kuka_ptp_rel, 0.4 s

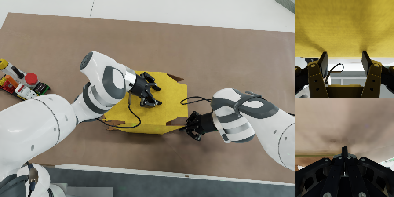R joints 7 -10 16 -159 80 135 45, 320 -141 22, -4 70 -72, -100 -3 2, 0. L joints 38 -11 -79 -133 -77 138 -76, 415 -28 136, 5 -69 -72, 100 7 1, 61. Camera 8 1 965, 43 2 -90, 7 -100 2

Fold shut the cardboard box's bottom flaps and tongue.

R: PTP_REL {A1 -1.40, A2 4.95, A3 -3.14, A4 2.84, A5 -0.43, A6 -9.62, A7 -7.18}
L: GRIP(60.9)
